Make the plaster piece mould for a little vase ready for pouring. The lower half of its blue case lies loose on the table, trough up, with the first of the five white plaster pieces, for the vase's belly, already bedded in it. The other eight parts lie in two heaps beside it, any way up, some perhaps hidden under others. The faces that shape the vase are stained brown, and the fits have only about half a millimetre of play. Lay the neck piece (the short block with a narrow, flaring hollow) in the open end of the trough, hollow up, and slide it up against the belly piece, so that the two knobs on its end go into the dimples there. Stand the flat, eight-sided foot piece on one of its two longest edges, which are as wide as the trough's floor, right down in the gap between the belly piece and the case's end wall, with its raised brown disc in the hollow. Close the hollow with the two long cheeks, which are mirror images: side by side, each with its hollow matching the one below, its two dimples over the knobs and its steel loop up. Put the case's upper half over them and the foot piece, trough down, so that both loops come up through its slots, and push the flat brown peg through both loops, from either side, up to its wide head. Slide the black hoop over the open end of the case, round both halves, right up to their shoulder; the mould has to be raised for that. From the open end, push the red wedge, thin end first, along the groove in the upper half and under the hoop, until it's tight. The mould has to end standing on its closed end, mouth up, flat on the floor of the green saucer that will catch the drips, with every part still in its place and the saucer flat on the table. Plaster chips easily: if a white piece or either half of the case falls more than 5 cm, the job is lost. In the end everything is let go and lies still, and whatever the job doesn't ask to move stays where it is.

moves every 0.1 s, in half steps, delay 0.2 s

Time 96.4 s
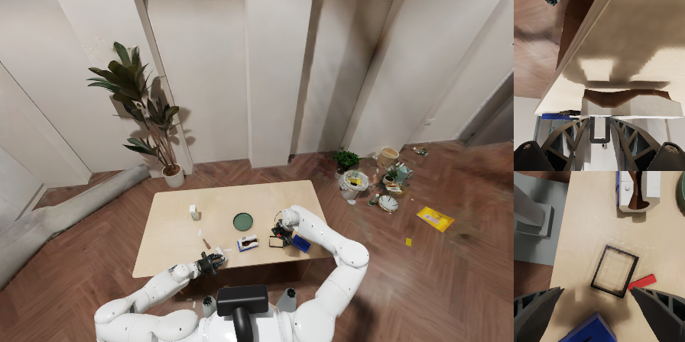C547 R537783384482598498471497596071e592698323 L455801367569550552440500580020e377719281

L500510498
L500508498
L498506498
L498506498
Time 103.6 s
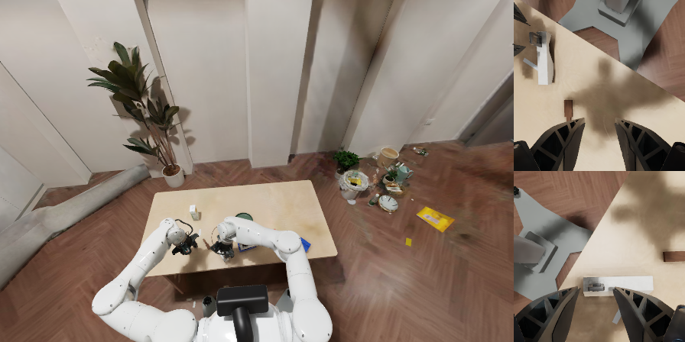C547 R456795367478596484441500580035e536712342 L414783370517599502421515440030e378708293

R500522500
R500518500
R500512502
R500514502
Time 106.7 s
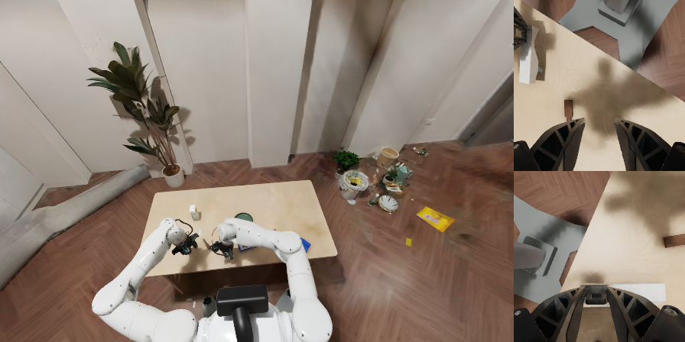C547 R458794368481597489458502591020e538712342 L414783370517599502421515440030e378708293

R517460513502538496490
R517460511502538496490
R519460511500538498490
R519460511500536498490
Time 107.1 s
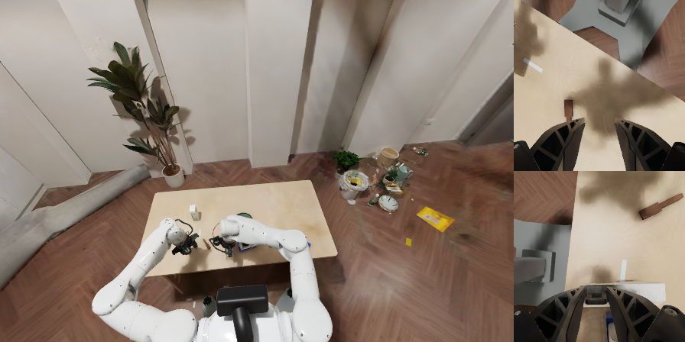C547 R463786371483598495485502599020e542707343 L414783370517599502421515440030e378708293

R531458522506538494490
R535454526506542492490e494372498
R537456524506546492490e494390492
R535456526508546492490e499412490
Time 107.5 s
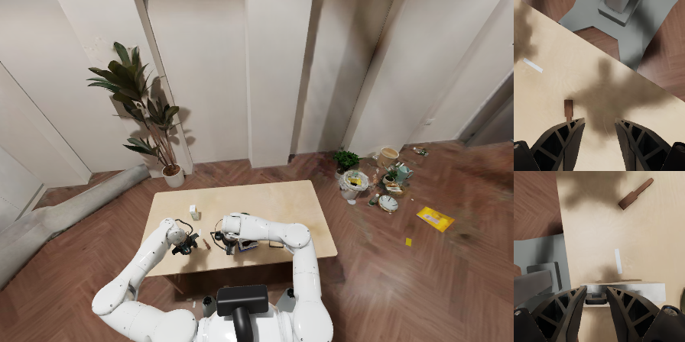C547 R466780372482598499514504599020e544692343 L414783370517599502421515440030e378708293

R533468524506544494490e507446490
R527482518506540496490
R525496514504538498490
R522500507502536500490
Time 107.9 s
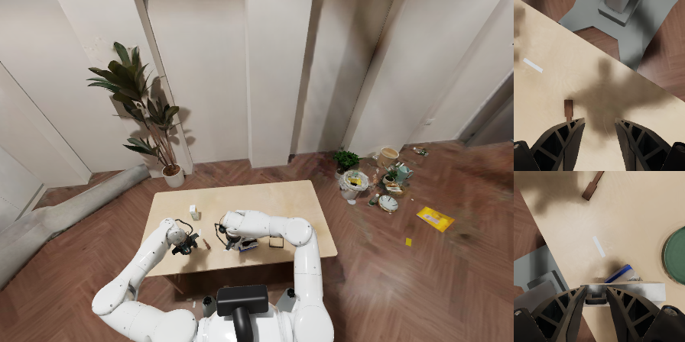C547 R472775376486599507542499591020e545681342 L414783370517599502421515440030e378708293

R523504511502538502490e493460490
R523506511504538502490e491458489
R527506518506536498490
R523508511504536500490
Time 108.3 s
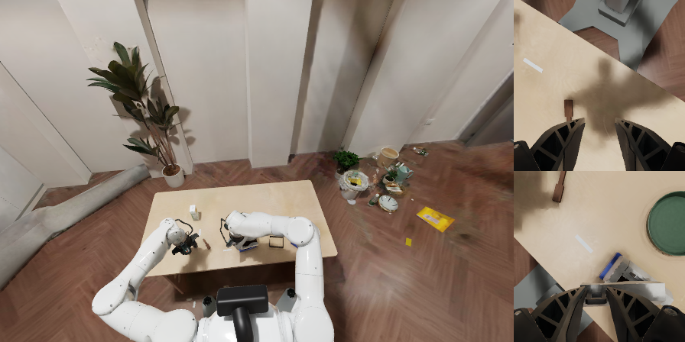C547 R477776379488598514568498573020e546678341 L414783370517599502421515440030e378708293

R523514509504538502490
R523514509504538504490
R522514507504534504490
R518512505502528502490
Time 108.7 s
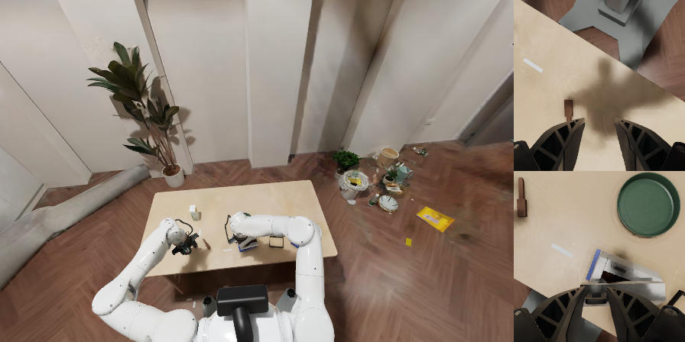C547 R481779382490597520586498552020e547676341 L414783370517599502421515440030e378708293

R514512501502522502490
R508508498502512502490e518520503
R508508498500512502490e522524505
R504508498500516504490
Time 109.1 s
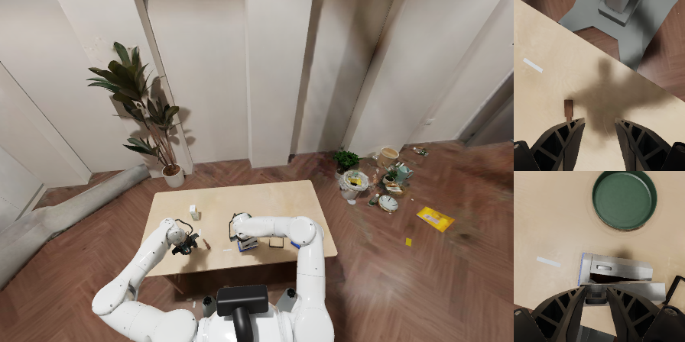C547 R484780383493597524592497540020e549677341 L414783370517599502421515440030e378708293

R506510500500518504490
R508508500502518504490
R504504500500512504490e520526503
R500502496e516522503
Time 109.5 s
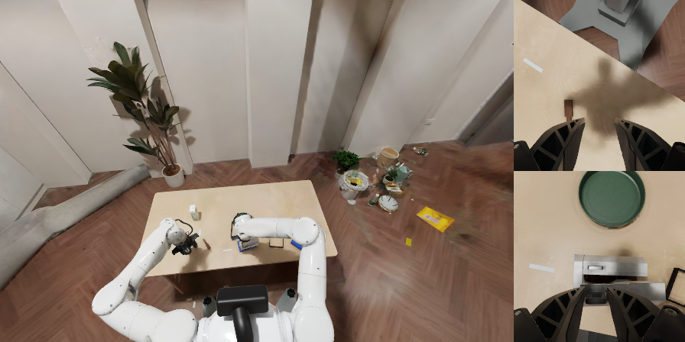C547 R486782385493596526596499528020e552680341 L414783370517599502421515440030e378708293

R496504494
R496500498
R496498498
R496498498
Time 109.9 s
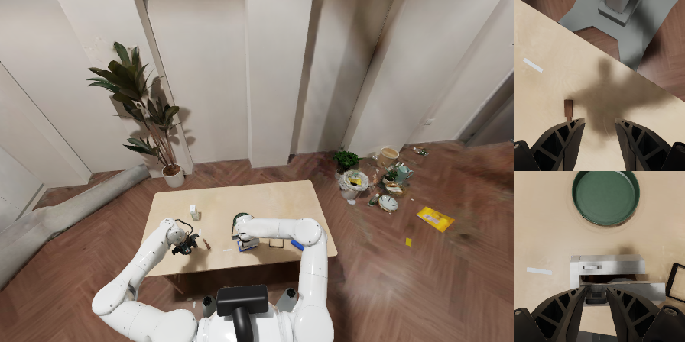C547 R486782384493597525597500526020e553683342 L414783370517599502421515440030e378708293

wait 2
R496506500
R494512502
R496512504
R498512506e502524504
R498514506e504528504
R498514502
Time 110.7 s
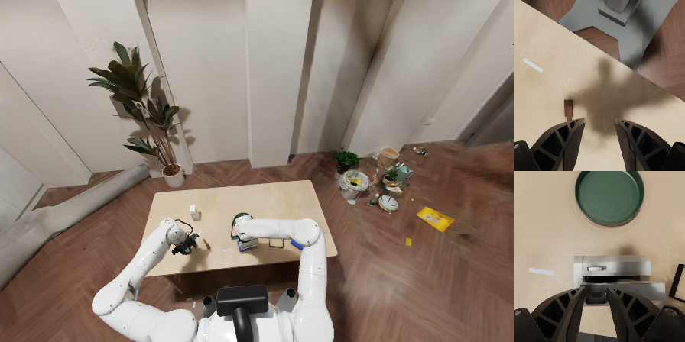C547 R485784385493596525596500527020e553685342 L414783370517599502421515440030e378708293

R498514502
R498512504
R496512504
R498512504e502522502
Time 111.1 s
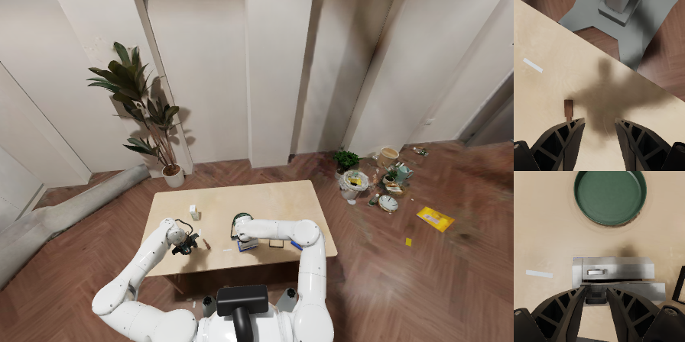C547 R484786385492597525596501526020e553689343 L414783370517599502421515440030e378708293

R500516502e504524502
R500512500
R502510502
R500510504
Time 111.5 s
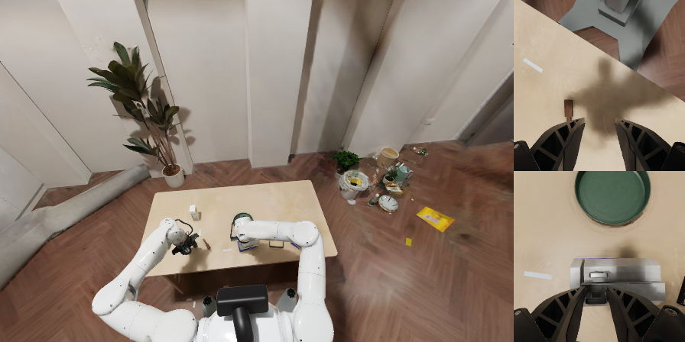C547 R484789385493597525596501527020e552691343 L414783370517599502421515440030e378708293

R500510502
R500510500
R500510500
R502512502
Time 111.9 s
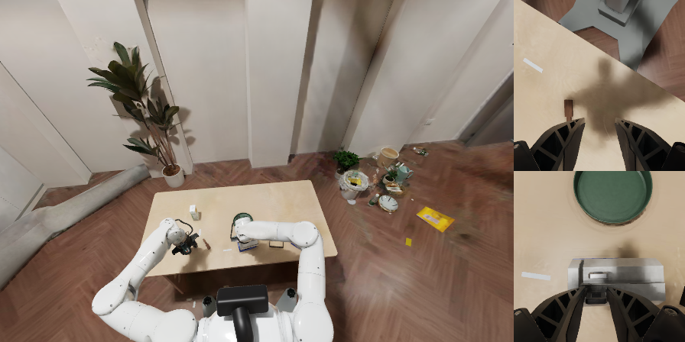C547 R484790385492597525596501526020e552692343 L414783370517599502421515440030e378708293

R502508502
R500500500
R500500500
hold
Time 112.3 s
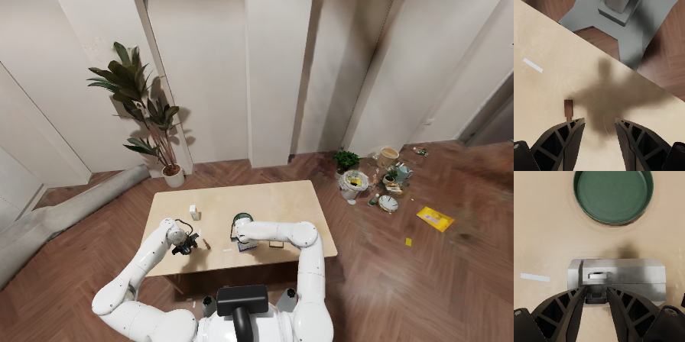C547 R484791386492597525596501526020e552693343 L414783370517599502421515440030e378708293

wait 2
R502500500502500500490
R504498500504500500490
R504500500
R506502502
R504504502
R502506500
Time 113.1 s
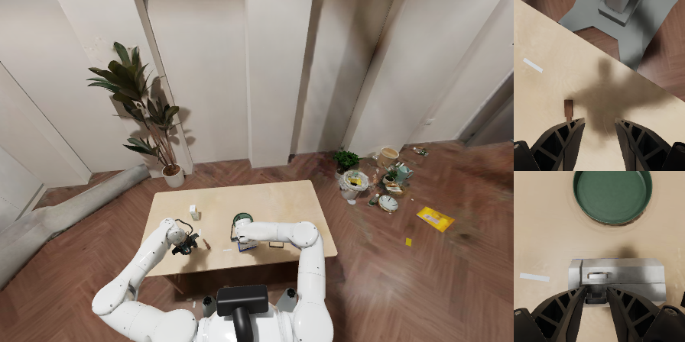C547 R484791386492596526596501526020e552692343 L414783370517599502421515440030e378708293

R502506500
R502506500
R500504502
R500504502
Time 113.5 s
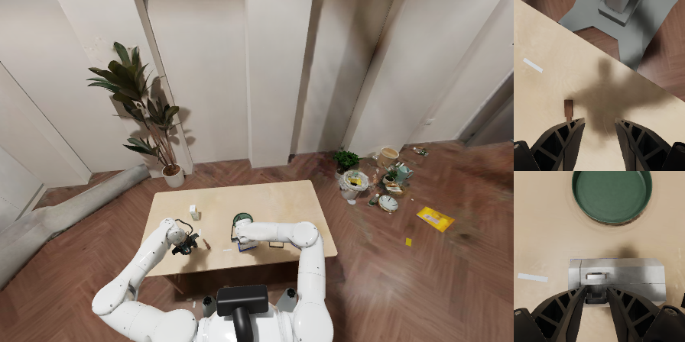C547 R484791386492596526596501526020e553693343 L414783370517599502421515440030e378708293

R502504500
R502504500
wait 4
R502504500500500500514
R502504500500500500512
R502504500500500500509
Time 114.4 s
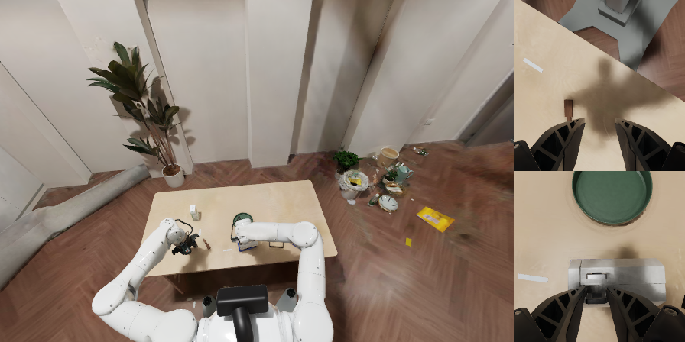C547 R484792386492596526596501526026e552693343 L414783370517599502421515440030e378708293

hold
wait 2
R504476494
R507450486
R531454490498492498540
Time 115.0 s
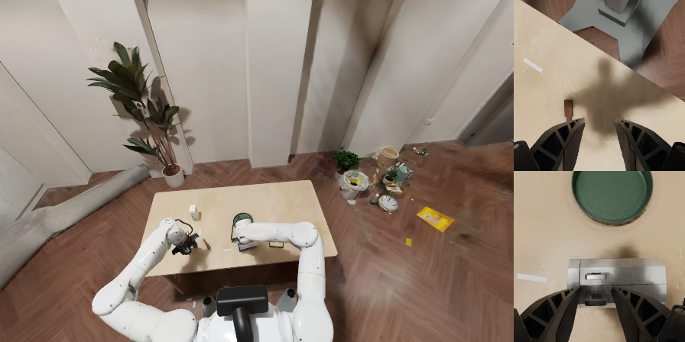C547 R485791385493596526596500526030e554692342 L414783370517599502421515440030e378708293

R556472497498486496540
R560488502498490496534e551496487
R560498502496490496515e549506487
R564508502494488496505
